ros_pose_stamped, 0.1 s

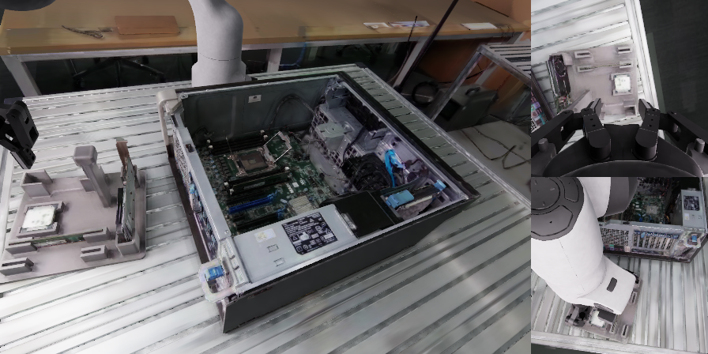R 470 -176 169, -1 0 -100, 34 -94 0, 56. Camera 669 199 492, -66 -1 -75, -19 97 15
pose: {position: {x: 0.4703, y: -0.1755, z: 0.1695}, orientation: {x: 0.985, y: 0.173, z: -0.006, w: 0.001}}
gripper: {position: 0.0564}

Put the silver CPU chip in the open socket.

pose: {position: {x: 0.4762, y: -0.1797, z: 0.1452}, orientation: {x: 0.978, y: 0.206, z: -0.002, w: 0.000}}
gripper: {position: 0.0566}
